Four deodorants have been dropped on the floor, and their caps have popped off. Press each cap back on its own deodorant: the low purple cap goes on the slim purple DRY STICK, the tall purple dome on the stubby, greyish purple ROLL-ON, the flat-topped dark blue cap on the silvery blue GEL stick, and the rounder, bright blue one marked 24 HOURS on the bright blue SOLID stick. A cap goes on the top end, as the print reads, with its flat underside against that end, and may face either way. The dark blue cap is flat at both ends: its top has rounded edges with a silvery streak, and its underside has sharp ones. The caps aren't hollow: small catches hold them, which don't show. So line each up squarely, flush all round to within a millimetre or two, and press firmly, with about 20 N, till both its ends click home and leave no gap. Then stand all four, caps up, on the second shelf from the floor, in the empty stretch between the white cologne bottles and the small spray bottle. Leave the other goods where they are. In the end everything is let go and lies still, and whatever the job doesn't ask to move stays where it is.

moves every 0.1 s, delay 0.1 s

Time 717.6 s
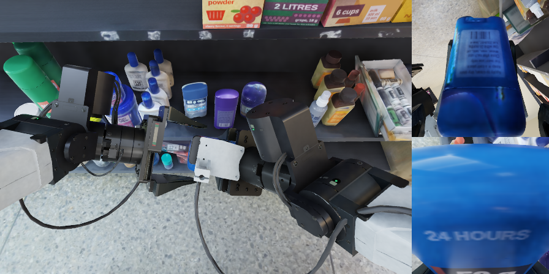C557 R505608310452568555516445582056 L494594302593537509514446583089

L474488495
R508501506500506505490 L483493491498502499500
R517503511501512510490 L492497489497503499500
R523504514501517514490 L499501489496503499500
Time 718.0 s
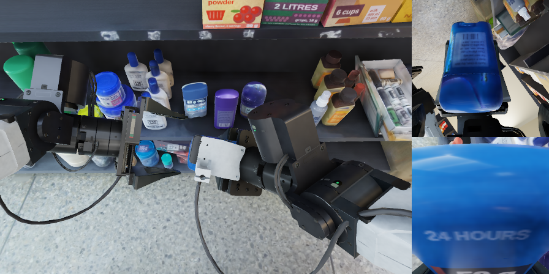C557 R506608311452567557519445581056 L487591303592537511513443581089

R524501517502520516490 L500500493496502498500
R521496519503520518490 L500499495497501498500
R521493521504520519490 L500499497497501498500
R523493522505521519490 L500499498497500499500
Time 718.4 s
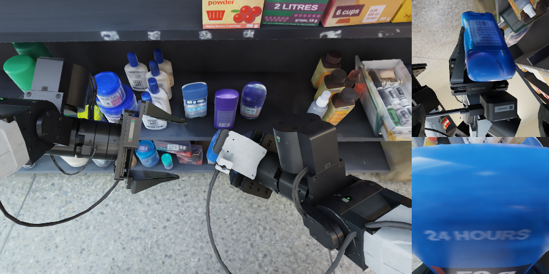C557 R514612314456561566542449575056 L487591301592537509515444581089

R523493522505522519490
R524493522505522519490
R526493524505523519490
R528496524505523518490
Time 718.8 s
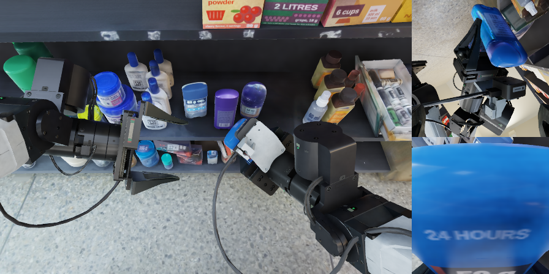C557 R521612319461552576565458563056 L487591301593537508514445582089

R528499523504523518490
R528501522503523517490
R529499523504524517490
R530499523504525518490
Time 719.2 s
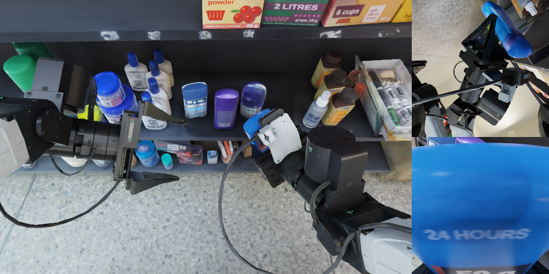C557 R529613324470545584583470546056 L487591301593537508514445582089

R531500522504525518490
R533500521504525518490
R533499521504525517490
R531501523504523516490
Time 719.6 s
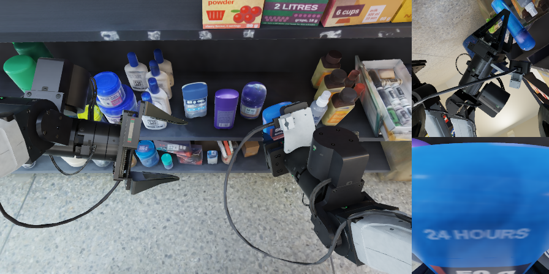C557 R537614330482541590595485526056 L487591301593537508514446583089

R529503526504522515490
R523506536504517511490
R517503546505513508490
R510494543507509505490
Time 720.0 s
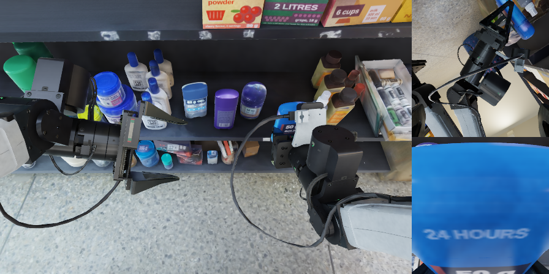C557 R544620336494542591600497508056 L487591301593537508514446583089

R507494541508506503490
R505498537506504501490
R505502532504504500490
R505504522503503499490
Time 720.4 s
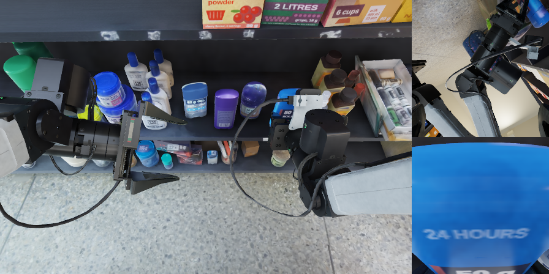C557 R544621347496539592600501504056 L487591301593537508514446583089

R504505513504502499490
R505510510503502499490
R505513509502502499490
R505513508502502499490
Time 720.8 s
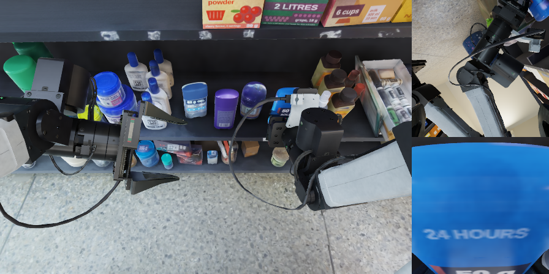C557 R545624349497538592600501503056 L487591301593537508514446583089

R504508508503502499490
R504507507503502499490
R504507507502502499490
R504509506
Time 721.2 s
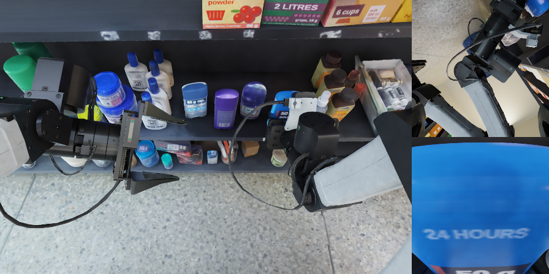C557 R545626350497537593600501503056 L487591301593537508514446583089

R504512505
R504512505
R504510505
R504506505
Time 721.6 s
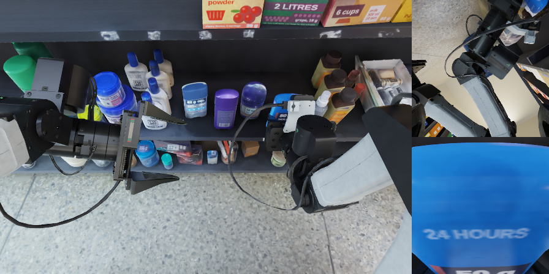C557 R545629350497537593600501503056 L487591301593537508514446583089

R504504505
R504504505
R504505505
R504506504
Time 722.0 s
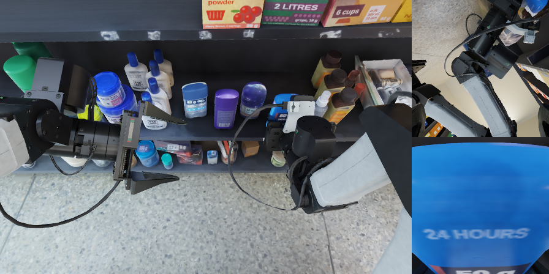C557 R545629350497536593600501503056 L487591301593537508514446583089

R504504504
R504502504
R503502503
R502502501
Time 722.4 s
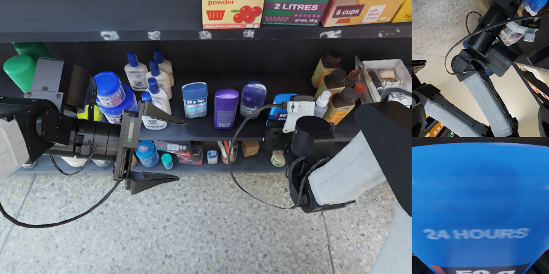C557 R545629351498535594600501502056 L487591301593537508514446583089

R501503500
R500503499
R500502499
R500502499
R500502499
R500502499
R500502499
R500502499
R500502499
R500502499
R500501499500500500505
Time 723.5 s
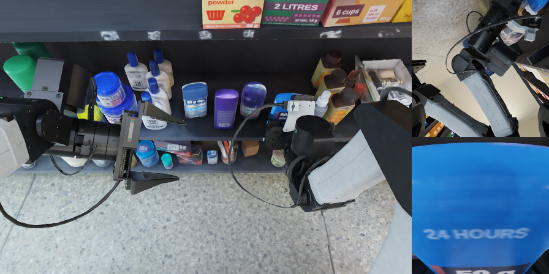C557 R546629351499535594600501501056 L487591301593537508514446583089

R500500500
R500500500500500500522
R500500500500500500522
R500500500500500500514
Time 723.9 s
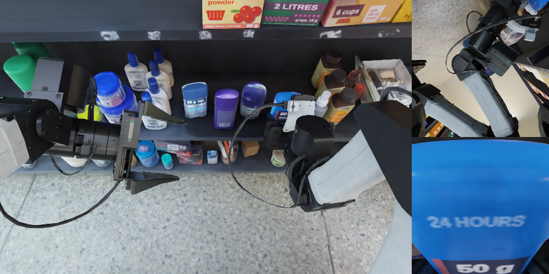C557 R546629351499535594600501501070 L487591301593537508514446583089

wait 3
R500496485
R500491471
R500491469
R502478467
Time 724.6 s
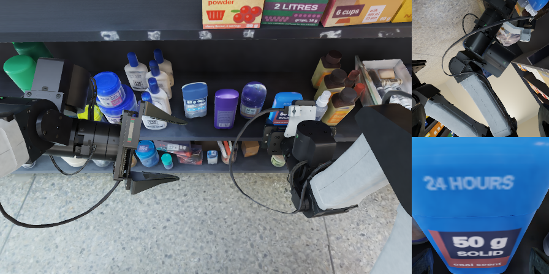C557 R547631347500538592600500500077 L487591301593537508514446583089

R501472468504499501500
R500477472503499501500
R502477472
R505480471
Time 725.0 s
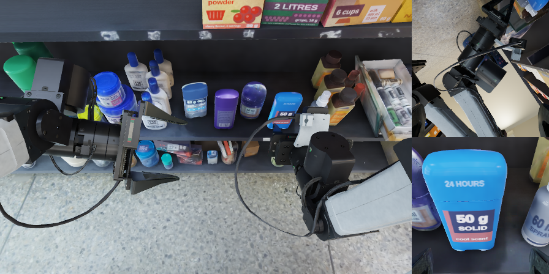C557 R548623339500535594600501500077 L487591301593537508514446583089

R504487474
R504488476
R505495476496498500500
R505498476496498500500
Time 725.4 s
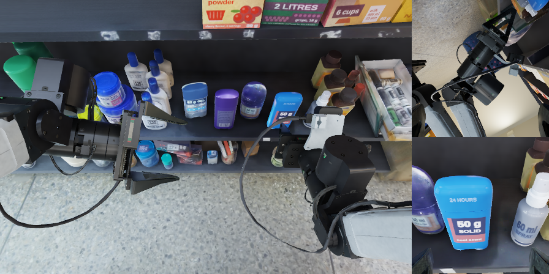C557 R550616333501532595600501499077 L487591301593537508514446583089

R505499481497497500500
R505507485496496500500
R505513489495496500500
R501512493497496501500
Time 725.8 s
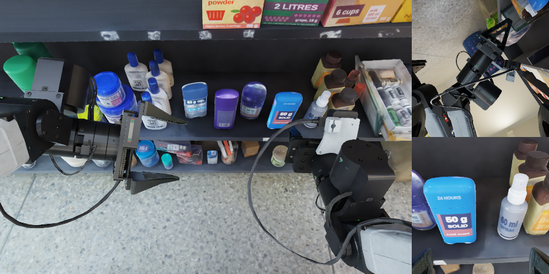C557 R555614330503533594600500497077 L487591301593537508514446583089

R498510497499495501500
R497511498499495501500
R498507500501496501500
R498502501503496501500
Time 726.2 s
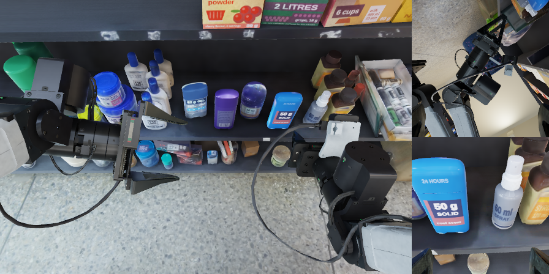C557 R557618329503538593600499497077 L487591301593537508514446583089

R497499501504496501500
R496496500504496501500
R494493500504496502500
R494493499504496502500
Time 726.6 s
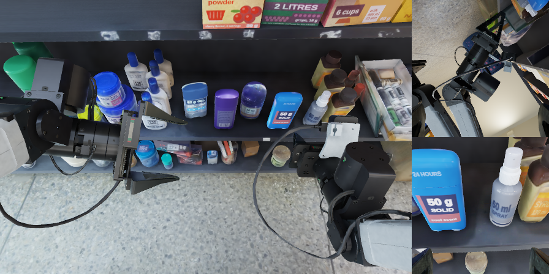C557 R558620330503538592600499497077 L487591301593537508514446583089

R494494499504496502500
R494494499504496501500
R495496498503497501500
R497499497
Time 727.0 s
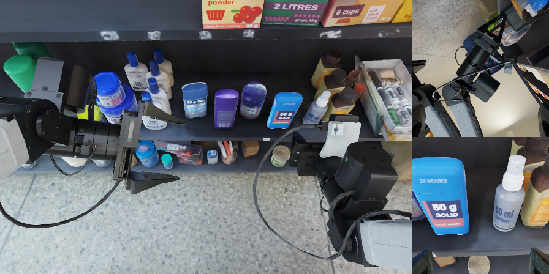C557 R557619330501536593600500499077 L487591301593537508514446583089

R498500498
hold
hold
hold
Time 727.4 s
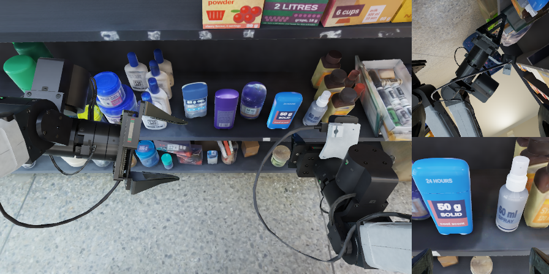C557 R556618330499535594600501500077 L487591301593537508514446583089

hold
hold
hold
hold
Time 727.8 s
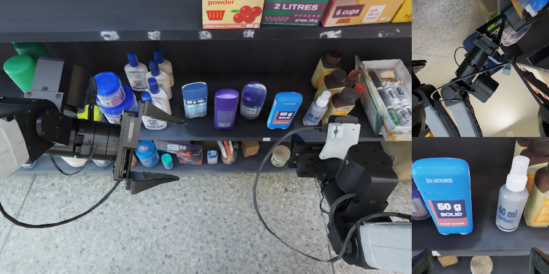C557 R556618330499535594600501500077 L487591301593537508514446583089

hold
hold
hold
hold
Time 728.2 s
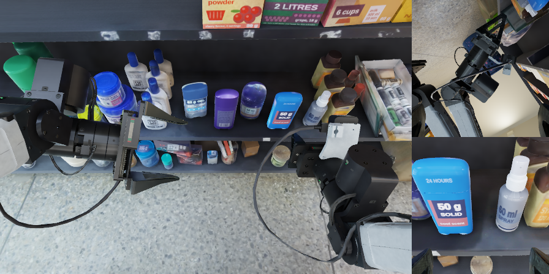C557 R556618330499535594600501500077 L487591301593537508514446583089

hold
hold
hold
hold
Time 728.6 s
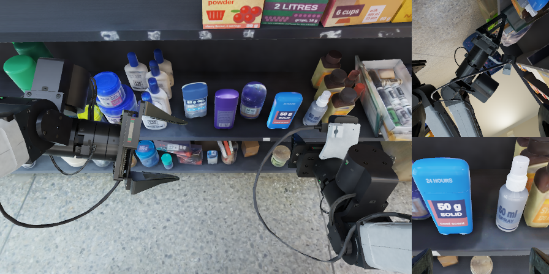C557 R556618330499535594600501500077 L487591301593537508514446583089

done
